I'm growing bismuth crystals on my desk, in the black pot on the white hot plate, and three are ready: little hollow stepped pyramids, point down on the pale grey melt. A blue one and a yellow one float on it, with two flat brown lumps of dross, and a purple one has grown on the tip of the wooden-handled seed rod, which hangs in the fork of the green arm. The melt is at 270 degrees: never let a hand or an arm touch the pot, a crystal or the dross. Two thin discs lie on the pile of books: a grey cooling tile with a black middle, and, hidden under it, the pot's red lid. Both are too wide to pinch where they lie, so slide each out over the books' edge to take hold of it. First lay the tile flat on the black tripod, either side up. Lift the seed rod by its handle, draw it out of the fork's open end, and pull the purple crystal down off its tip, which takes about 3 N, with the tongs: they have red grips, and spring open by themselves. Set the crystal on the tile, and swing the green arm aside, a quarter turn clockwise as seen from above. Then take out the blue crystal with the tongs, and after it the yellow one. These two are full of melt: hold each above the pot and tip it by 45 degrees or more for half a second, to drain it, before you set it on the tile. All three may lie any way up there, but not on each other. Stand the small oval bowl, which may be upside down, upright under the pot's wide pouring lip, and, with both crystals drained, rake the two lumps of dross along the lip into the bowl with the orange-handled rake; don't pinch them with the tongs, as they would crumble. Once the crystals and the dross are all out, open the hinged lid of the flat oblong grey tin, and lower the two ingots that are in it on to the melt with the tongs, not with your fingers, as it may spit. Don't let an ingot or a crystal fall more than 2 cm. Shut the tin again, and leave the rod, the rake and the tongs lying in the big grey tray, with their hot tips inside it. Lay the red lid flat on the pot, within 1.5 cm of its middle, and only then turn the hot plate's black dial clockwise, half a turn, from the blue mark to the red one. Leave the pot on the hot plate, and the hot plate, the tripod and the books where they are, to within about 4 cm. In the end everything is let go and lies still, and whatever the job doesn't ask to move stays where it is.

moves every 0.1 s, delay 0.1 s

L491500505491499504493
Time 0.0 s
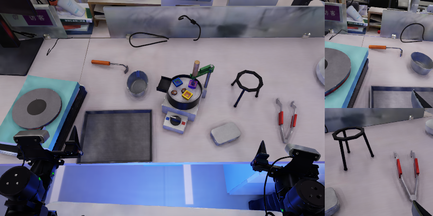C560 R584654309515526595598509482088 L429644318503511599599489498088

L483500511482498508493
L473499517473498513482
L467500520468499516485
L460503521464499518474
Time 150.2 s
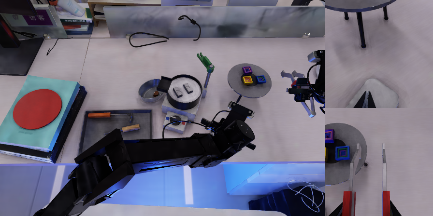C560 R599632344498575566600502501040 L558665332545554571585500447000

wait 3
L490497499499499501500
L480494498497498503500
R489502498500497500500 L465488497496497504500
R478504496500494500500 L454486496494496505500
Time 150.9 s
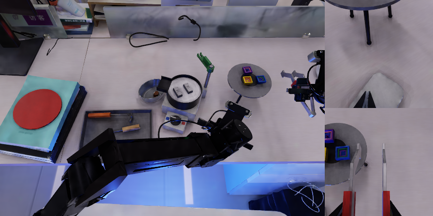C560 R599632344498576565600502502040 L551662331542557570586501448000

R459506492501488501500 L444484494493495506500
R448506491503485501500 L440484492492495507500
R437507489504482502500 L437486492491495507500
R434507488504481502500 L437488493490496508500
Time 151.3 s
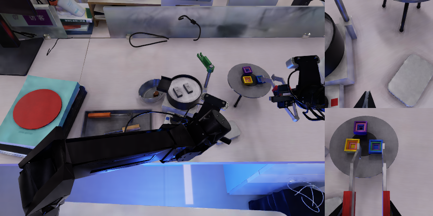C560 R576635340482574565597503524040 L526652329531567568589504455000

R433507487503481503500 L435494498490495508500
R433507487503481503500 L434500501490495509500
R432507487504481503500 L433504504489495510500
R433507487504481503500 L433505504489496510500
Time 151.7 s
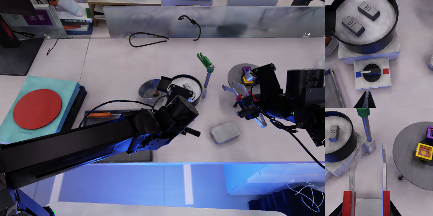C560 R553638336465572560589504546040 L504649331520575563592508462000

R434508487504482503500 L433505504489496510500
R434510487503482502500 L434505503488496510500
R434513486503483502500 L435505503488496510500
R435513486504483502500 L434504502488496510500
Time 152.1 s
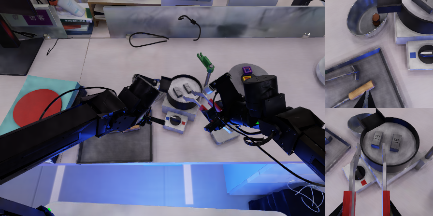C560 R523643330447569550571505570040 L475649335504585553594515469000

R436515486504483503500 L434503501488496510500
R436516487504483503500 L434501501488496509500
R436518486504483503500 L435499501489497509500
R435517485504482503500 L435499501489497509500
